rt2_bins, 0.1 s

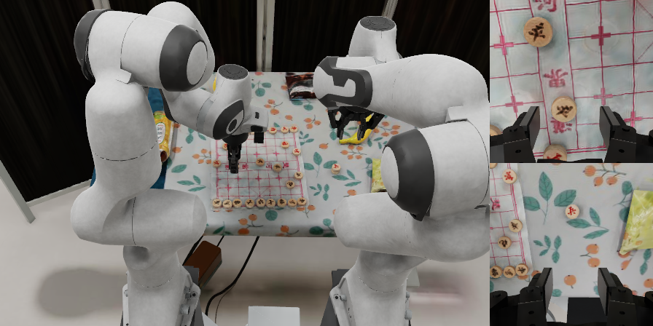R 334 -206 215, 0 0 -100, -1 -100 0, 38. L 376 86 41, -1 1 -100, -100 3 1, 50. Camera -521 33 1162, 62 2 -78, 2 -100 0

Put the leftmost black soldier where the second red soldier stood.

0 128 128 128 128 128 128 141 128 128 128 128 128 128 105
